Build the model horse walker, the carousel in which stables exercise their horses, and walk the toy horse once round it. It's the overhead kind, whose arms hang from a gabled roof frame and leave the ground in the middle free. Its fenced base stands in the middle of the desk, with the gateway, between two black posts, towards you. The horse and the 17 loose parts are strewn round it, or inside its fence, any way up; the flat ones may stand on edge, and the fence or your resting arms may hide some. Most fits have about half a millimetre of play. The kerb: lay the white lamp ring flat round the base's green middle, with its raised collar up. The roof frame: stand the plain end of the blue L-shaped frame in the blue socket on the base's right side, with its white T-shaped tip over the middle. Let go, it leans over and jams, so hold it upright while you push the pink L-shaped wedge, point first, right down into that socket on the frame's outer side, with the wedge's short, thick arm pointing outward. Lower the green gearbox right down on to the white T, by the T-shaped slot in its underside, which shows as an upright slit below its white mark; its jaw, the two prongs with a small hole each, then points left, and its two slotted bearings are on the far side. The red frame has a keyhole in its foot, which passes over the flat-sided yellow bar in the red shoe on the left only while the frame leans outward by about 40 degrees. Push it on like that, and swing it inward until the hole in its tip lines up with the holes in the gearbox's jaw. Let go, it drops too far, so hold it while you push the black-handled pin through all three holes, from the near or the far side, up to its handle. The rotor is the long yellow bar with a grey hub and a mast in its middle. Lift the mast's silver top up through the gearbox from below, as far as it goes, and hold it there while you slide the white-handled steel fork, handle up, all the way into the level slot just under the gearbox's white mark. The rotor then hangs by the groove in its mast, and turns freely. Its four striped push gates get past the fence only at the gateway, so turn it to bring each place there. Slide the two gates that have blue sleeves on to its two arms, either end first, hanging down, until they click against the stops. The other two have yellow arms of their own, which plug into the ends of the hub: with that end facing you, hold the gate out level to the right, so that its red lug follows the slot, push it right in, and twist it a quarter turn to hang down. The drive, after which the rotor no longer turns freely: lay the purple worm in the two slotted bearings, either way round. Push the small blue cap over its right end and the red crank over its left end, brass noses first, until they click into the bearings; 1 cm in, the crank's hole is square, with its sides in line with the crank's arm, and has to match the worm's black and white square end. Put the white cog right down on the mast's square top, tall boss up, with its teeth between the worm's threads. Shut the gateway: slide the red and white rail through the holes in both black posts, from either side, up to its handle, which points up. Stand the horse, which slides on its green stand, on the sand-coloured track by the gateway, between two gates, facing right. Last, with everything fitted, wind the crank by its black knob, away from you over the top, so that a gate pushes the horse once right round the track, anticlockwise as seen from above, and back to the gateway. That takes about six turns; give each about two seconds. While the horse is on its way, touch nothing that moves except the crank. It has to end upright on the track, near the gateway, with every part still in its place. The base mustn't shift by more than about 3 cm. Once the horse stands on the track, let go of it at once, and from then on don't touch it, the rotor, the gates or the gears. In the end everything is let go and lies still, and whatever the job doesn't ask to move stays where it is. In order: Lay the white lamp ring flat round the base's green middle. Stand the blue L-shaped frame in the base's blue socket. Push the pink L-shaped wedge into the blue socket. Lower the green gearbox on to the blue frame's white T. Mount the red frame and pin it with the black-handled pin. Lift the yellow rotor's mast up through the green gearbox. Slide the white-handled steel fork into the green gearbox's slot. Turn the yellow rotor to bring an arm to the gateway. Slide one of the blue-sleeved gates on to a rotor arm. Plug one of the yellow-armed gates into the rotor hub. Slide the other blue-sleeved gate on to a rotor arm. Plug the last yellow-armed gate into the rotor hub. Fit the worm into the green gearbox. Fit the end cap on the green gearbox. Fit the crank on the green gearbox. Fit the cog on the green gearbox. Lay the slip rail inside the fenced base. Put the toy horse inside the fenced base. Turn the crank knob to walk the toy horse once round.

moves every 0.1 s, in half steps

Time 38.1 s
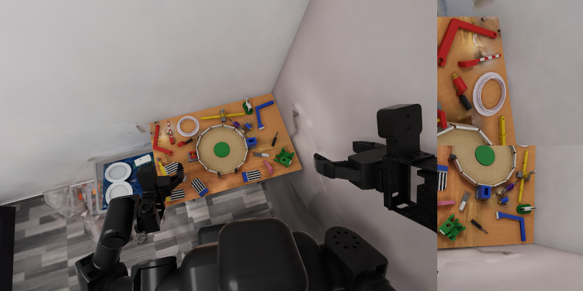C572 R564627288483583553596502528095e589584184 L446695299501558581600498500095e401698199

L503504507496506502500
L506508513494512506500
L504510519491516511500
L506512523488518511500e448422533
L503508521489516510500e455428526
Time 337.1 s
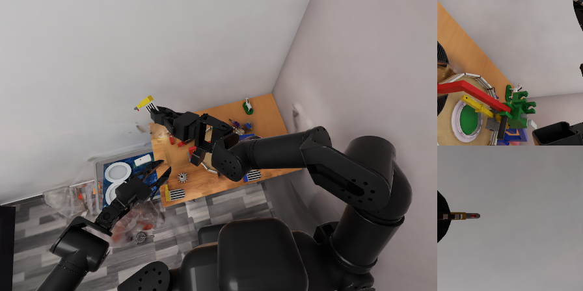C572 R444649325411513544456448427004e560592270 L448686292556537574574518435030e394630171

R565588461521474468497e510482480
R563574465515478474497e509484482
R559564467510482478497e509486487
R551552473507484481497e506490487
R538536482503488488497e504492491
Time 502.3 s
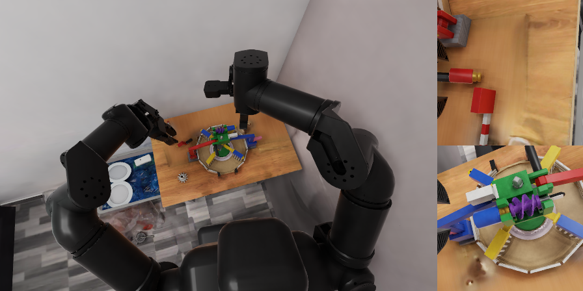C572 R518680329506597478511522597024e560600278 L448715328540591494474518595035e420615259

hold
L511528498e503510509
L533576493499496502500e509528523
L542588487e510534525
L527550484e506520513
L508512495
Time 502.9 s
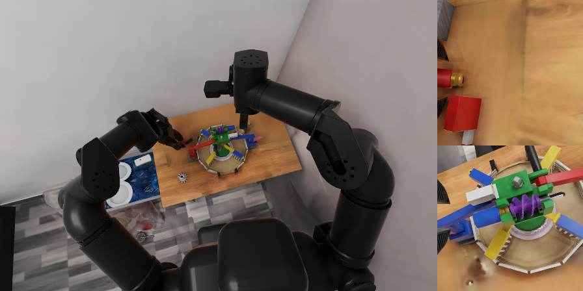C572 R518680329506597478511522597024e560600278 L453728327540592494472518594035e421620263

hold
hold
hold
L503500499501500498464
L501500498501500498464
L501500498500500500474
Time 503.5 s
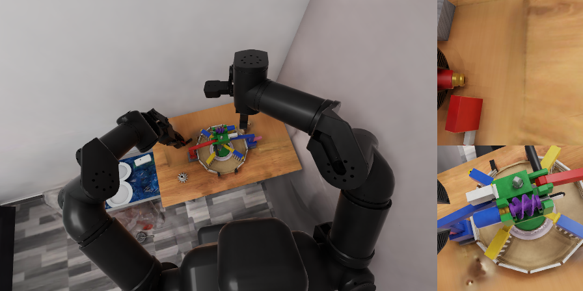C572 R518680329506597478511522597024e560600278 L453728327540591494472518594018e421620262

L498498499500500500483
L498498499500500500483
L498500499500500500483
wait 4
L500478500
L500456500
L503448502497486498490
L507452500494476494490
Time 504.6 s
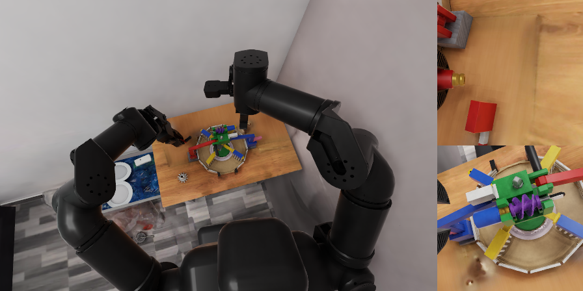C572 R518680329506597478511522597024e560600278 L454721327541591495467520592018e421616260

L508466498493472493490
L507478500493468493490
L508486498493466493490
L510484499491466492490
L511484498491466492490
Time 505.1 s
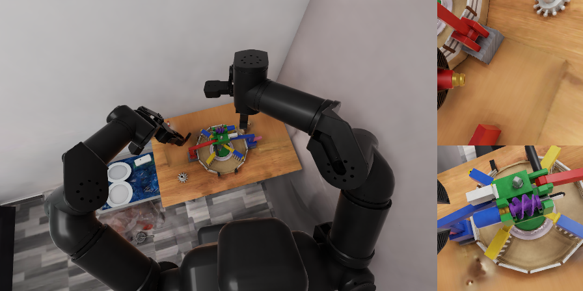C572 R518680329506597478511522597024e560600278 L456716326548588502442530576018e420613257

L509484501493466493490
L508484498491466492490
L508484498491468492490
L508484498491468492490
L508484498491466492490
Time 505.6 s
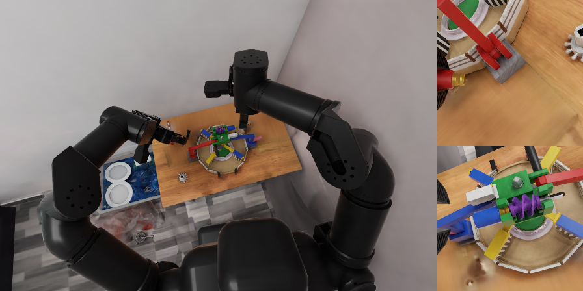C572 R518680329506597478511522597024e560600278 L458712326553584511424540552018e417612255

L508484498491466492490
L509484497491466492490
L508486495493468493490
L508486495491468492490
L508486495491466492490
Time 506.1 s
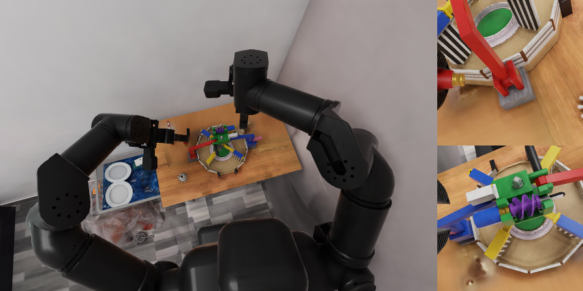C572 R518680329506597478511522597024e560600278 L461709326554582521416549522018e414610250

L505486496491466492490
L507484497491468492490
L507486497491468492490
L507486497491466492490
L508486495491466492490e473500468
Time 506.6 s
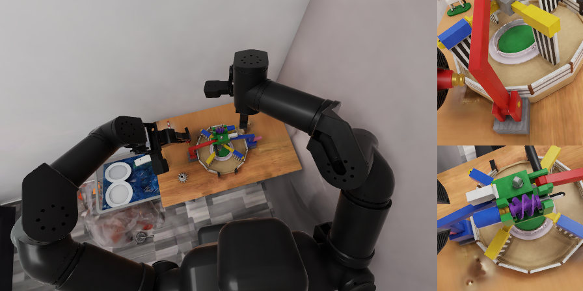C572 R518680329506597478511522597024e560600278 L463705325551580531418556491018e411608245

L508486495493468493490e470504466
L512484496492468490490
L512484496492466490490
L508486495491466492490
L509486494491468492490
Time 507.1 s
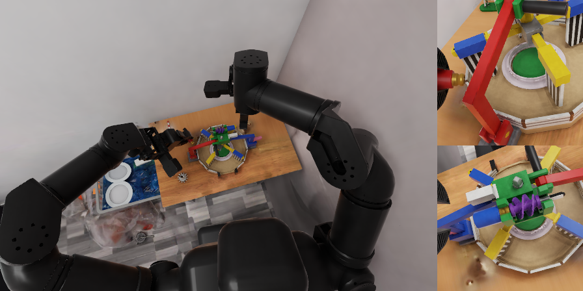C572 R518680329506597478511522597024e560600278 L465702325546579540430560461018e406607237

L510484495493468493490e480504473
L510486495491468492490e479508474
L515482495492468490490
L512484496493468493490
L513484494493468493490
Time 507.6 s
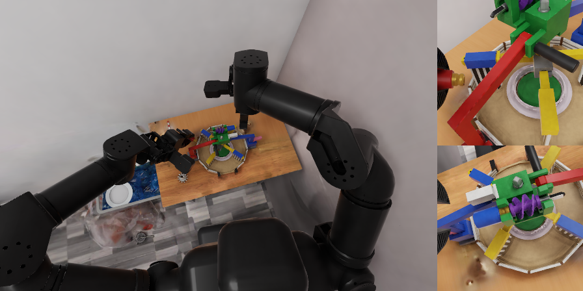C572 R518680329506597478511522597024e560600278 L466699324539579547449561439018e404606232

L513484494491468492490
L513484494491468492490e505492496
L512486496493468493490e507490500
L515484495493468493490
L514484497493470493490
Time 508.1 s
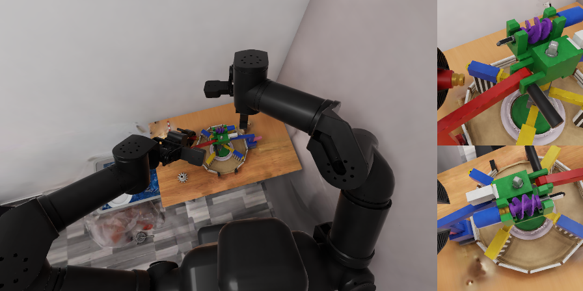C572 R518680329506597478511522597024e560600278 L469695323528581551479557421018e407602232

L513482499493470493490
L513484499493468493490
L514482500493468493490
L513484499493470493490
L511484502494470494490
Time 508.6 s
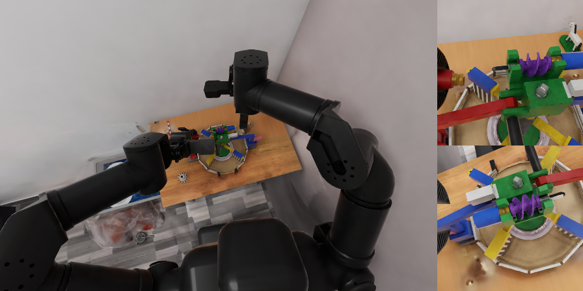C572 R518680329506597478511522597024e560600278 L471692322518584551509550414018e413598234

L509488504497480498490
L509492504498492499490
L507496504
L507496504500496500490
L508496503500494500490
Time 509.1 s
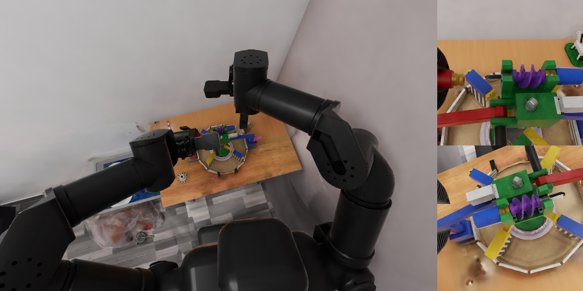C572 R518680329506597478511522597024e560600278 L473691322515585551516549414018e416596236

L508496503501496498490
L507496504499496497490
L507498504498494499490
L505498503
L503498502
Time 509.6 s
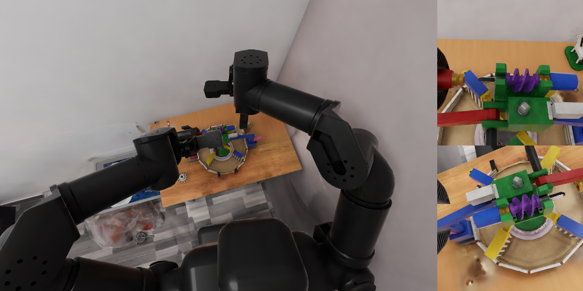C572 R518680329506597478511522597024e560600278 L474690322514585551520548414018e418595237

hold
hold
L503500502
L507500504
L507500504502502501490
L507500504
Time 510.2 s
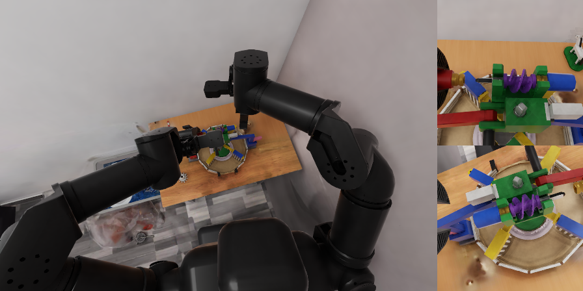C572 R518680329506597478511522597024e560600278 L475690323514585551519548415018e419595238

L507500504
L508500503
L507500504
L508500503500502500490
L508500503
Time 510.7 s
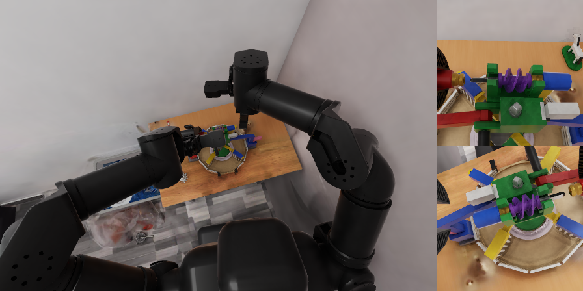C572 R518680329506597478511522597024e560600278 L476691323514585551518548414018e420595239

L509500504
L509500504502502501490
L507498504
L508498503
L508500503
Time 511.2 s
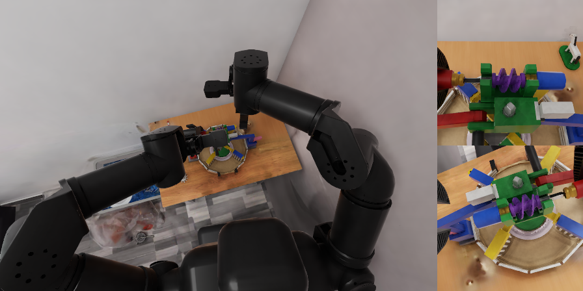C572 R518680329506597478511522597024e560600278 L478691324514585551517549415018e421594240

L508500503
L508498503
L509498504
L508498503
L506500502
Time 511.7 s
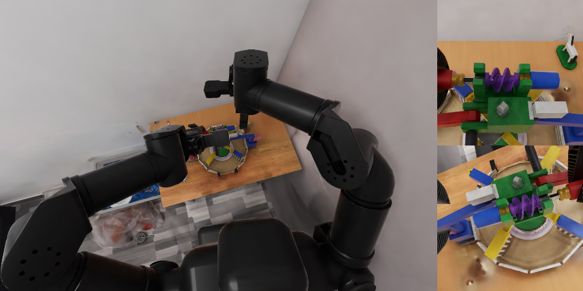C572 R518680329506597478511522597024e560600278 L479691324514585551517549415018e423594241

L508498503
L508498503
L508498503
L508500503
L505500503
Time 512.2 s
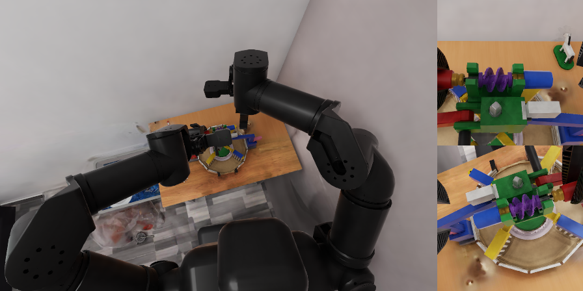C572 R518680329506597478511522597024e560600278 L481691324514585551517549415018e424594241

L505500503
L508498503
L508498503
L508498503
L508500503
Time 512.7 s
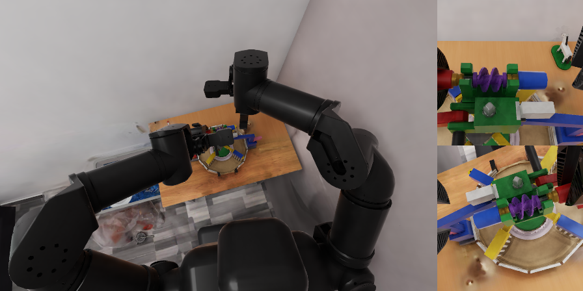C572 R518680329506597478511522597024e560600278 L483690325514585551517549415018e425593242

L505500503
L505500503
L508500503
L511500502
L512500500
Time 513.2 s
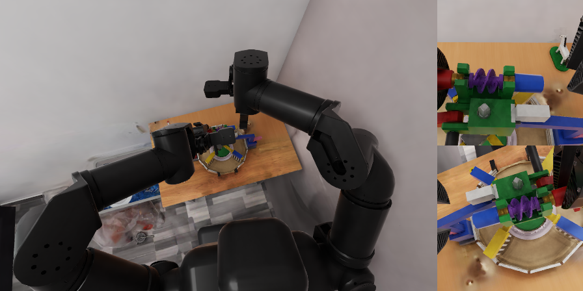C572 R518680329506597478511522597024e560600278 L484690325514584552517549415018e426593243

L510500499
L507500500
L504500500
L504500500
L504500500
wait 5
L501500498500500500514
L500500500500500500514
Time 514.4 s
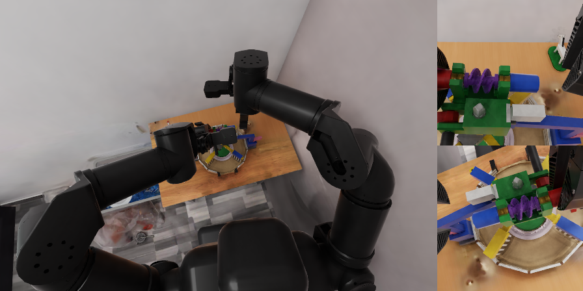C572 R518680329506597478511522597024e560600278 L485690325514584552517549415022e427593244

L500500500500500500512
L497500501500500500505
hold
L497500501
L496500500
L494500501
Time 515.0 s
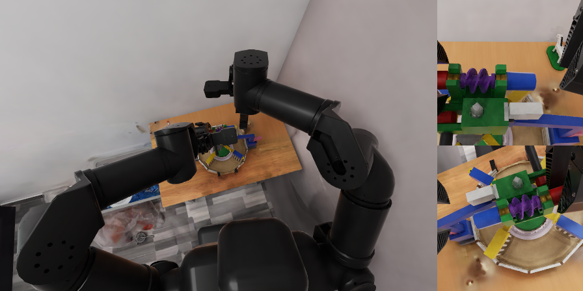C572 R518680329506597478511522597024e560600278 L485690325514584552517549415031e427593243

L496500502
hold
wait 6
L497462491e495486475
L489394469e485466431
L492374464e484464418
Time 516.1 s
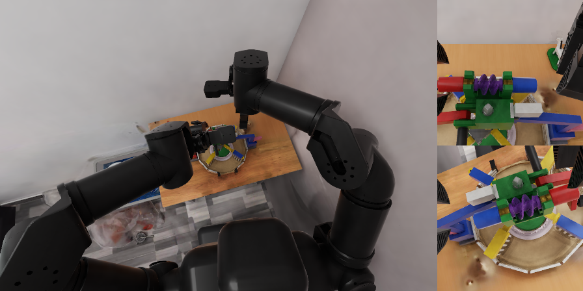C572 R518680329506597478511522597024e560600278 L483682322514586550518547414031e425590237

L499426483e494480453
L502484494
L500502496
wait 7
L488536482491504511500e507502512
L454616439468512532500e520508539
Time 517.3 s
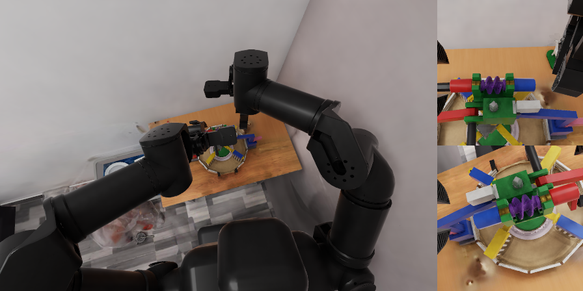C572 R518680329506597478511522597024e560600278 L481678317510588546512545412031e426588234

L413688384445520552500e532520568
L386698348435524563500e538530582
L390656350440524559500e537534576
L426590397459516538500e526526552
L471536457483506515500e509512523
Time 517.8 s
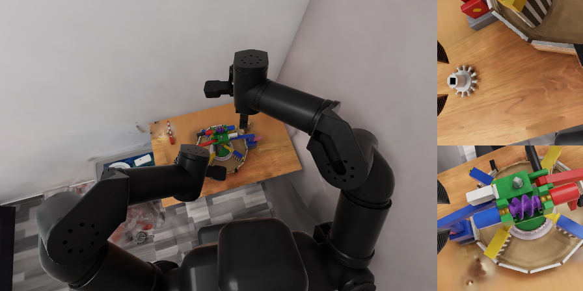C572 R518680329506597478511522597024e560600278 L458714287473596506485501401031e433594249

L494508494
hold
hold
hold
L492528505e493516515
L477578506501502498500e491546544
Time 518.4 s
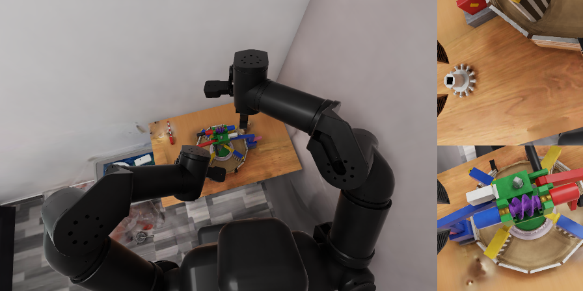C572 R518680329506597478511522597024e560600278 L457718288472596507484502401031e433596251

L471592500e489554550
L482554491e494532527
L497514498
hold
hold
hold
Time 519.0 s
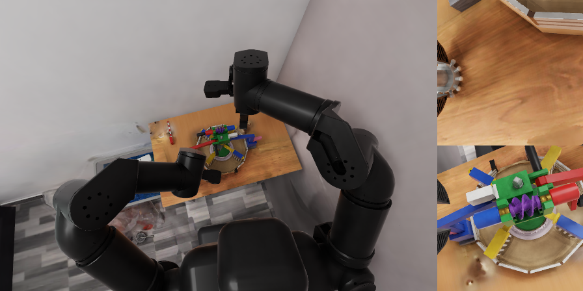C572 R518680329506597478511522597024e560600278 L454727287473596506484501401031e432602257

L501500503500500500469
L500500500500500500469
L500500500498500499479
L500500500498500499484
L500500500500500500484
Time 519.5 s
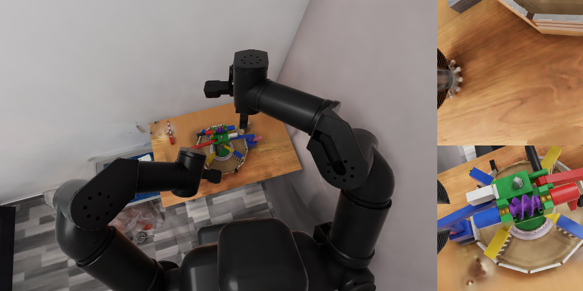C572 R518680329506597478511522597024e560600278 L454727287473596505483501401017e432602257

L498500499500500500484
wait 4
R508504495496502500500e500500500
R526508486481510504500e503502502
R545506479467520510500e508504505
R559498486464528512500e513504506
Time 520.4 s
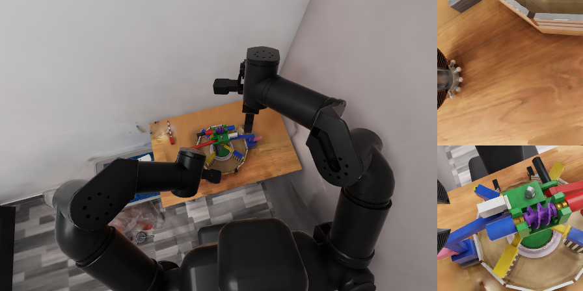C572 R523682324498592460518540590024e561601278 L454727287473596505483501401017e432602257

R559486493467528514500e516504505
R551482502477524514500e514502504
R533484505486516510500e509500501
R516492505495506504500e503500499
R505496503
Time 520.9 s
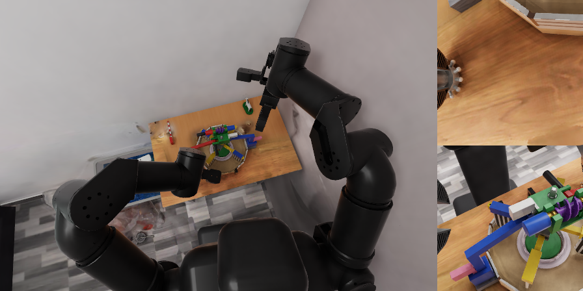C572 R532679324483583447526555579024e564601279 L454727287473596505483501401017e432602257

hold
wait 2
L501484503e499490490
L502444508e494466465
L501398513e487444432
L503374509e483436413
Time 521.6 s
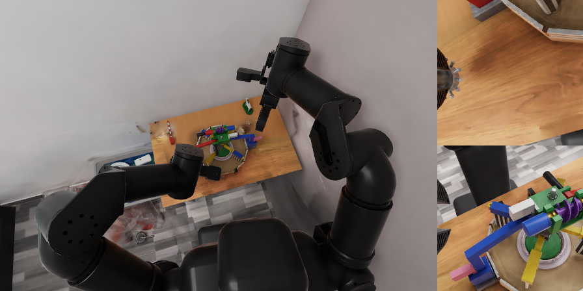C572 R532679324483583447526555579024e563601279 L453717287472596503484499401017e431596250

L502380504e485446412
L502418501e491466437
L501464503e497486472
L502492501
hold
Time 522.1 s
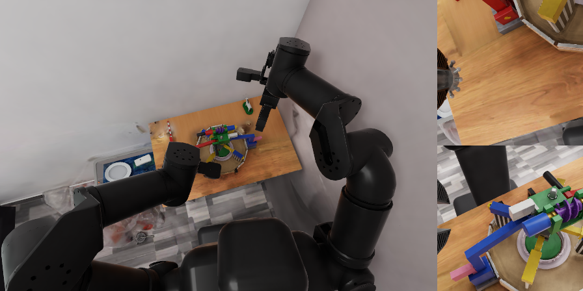C572 R532679324483583447526555579024e563601279 L454700287473596505483501401017e429589238

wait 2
L509496508e504500505
L528486530500508500490e510504518
L556474557500518500490e517512532
L583462575499524497490e525518547
L602454582499526497490e530526557
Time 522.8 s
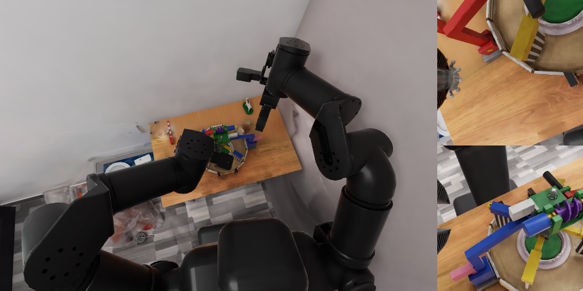C572 R532679324483583447526555579024e563601279 L464695297473596507472500404017e432590243

L612446584499526497490e535534563
L617444578499524494490e537538564
L609442568499520494490e535542561
L591446554498516496490e532542554
L574454541498512496490e528538545
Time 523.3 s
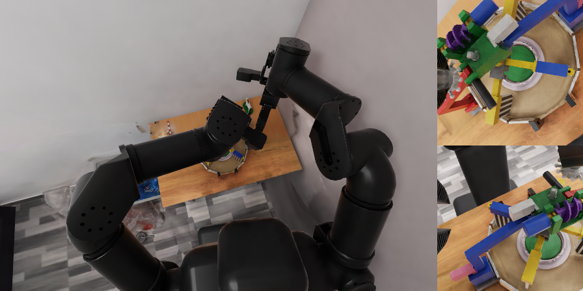C572 R532679324483583447526555579024e563601279 L489680315476597511454499411017e440600258

L554466530498506496490e522532533
L534480517e513520520
L515494507e505508508
L504498500
L502500501
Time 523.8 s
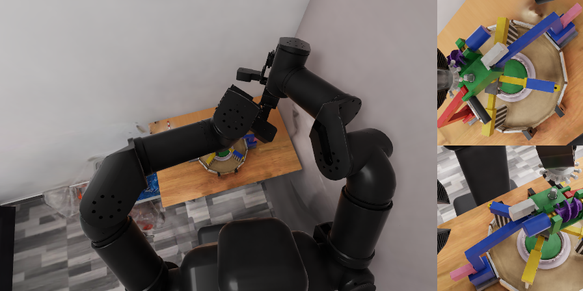C572 R532679324483583447526555579024e563601279 L496675319478597511451499413017e443604262

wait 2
L502506501e499502502
L502516501e500506504
L502518501e500506504
L501512498e499504502
L501506498
hold
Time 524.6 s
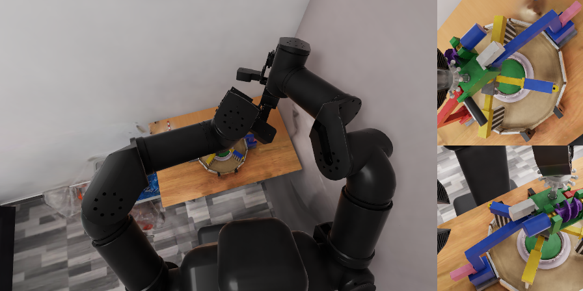C572 R532679324483583447526555579024e563601279 L497677319478597511451499413017e443605263

hold
hold
L502504501
L500506500
L500508500502500501490
L500508500
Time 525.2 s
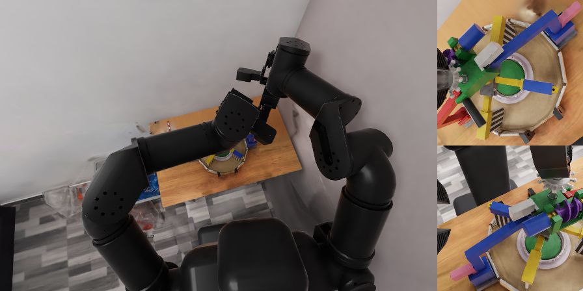C572 R532679324483583447526555579024e563601279 L497678319478597511451499413017e443605263

L500506500
L500506500502500501490
L500508500
L501510498
L500508500502500501490
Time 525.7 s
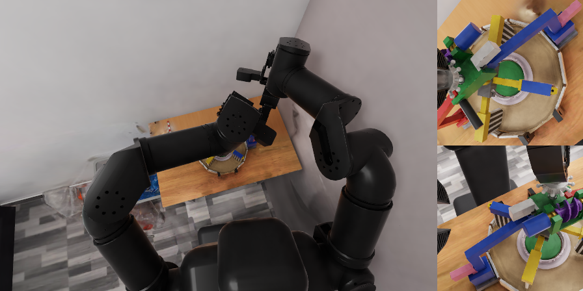C572 R532679324483583447526555579024e563601279 L497680319478597512451500413017e444606264

L498508499
L498508499e497512508
L500508500e497514508
L501508498
L498506499502498501490
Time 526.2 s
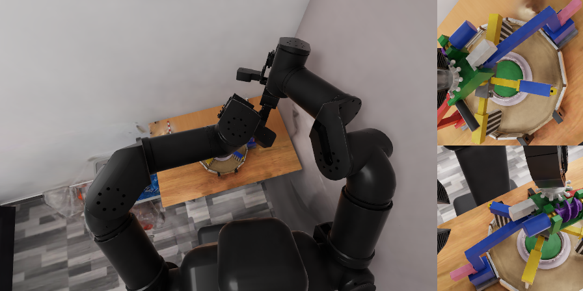C572 R532679324483583447526555579024e563601279 L497682319477596513451500413017e443607265

L498504499
L500506500
L500506500
L500508500
L500508500e496514507
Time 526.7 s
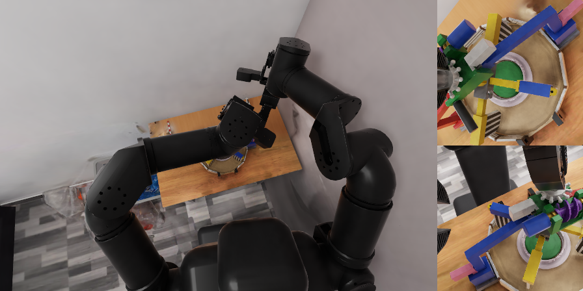C572 R532679324483583447526555579024e563601279 L497683319477596514452501412017e443608265

L500510500e495514508
L501510498
L500500500
L500500500
hold
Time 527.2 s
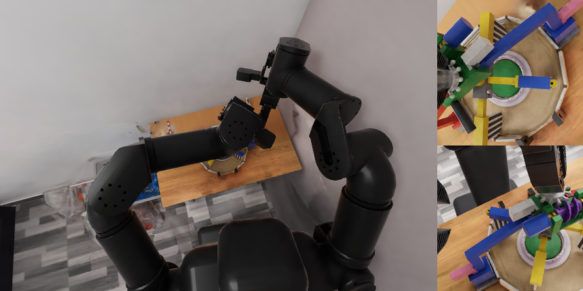C572 R532679324483583447526555579024e563601279 L497684319476596514452501412017e443609266

hold
L500502500500498500490
L500502500501496503490
L500504500
L500502500499496502490
L500504500
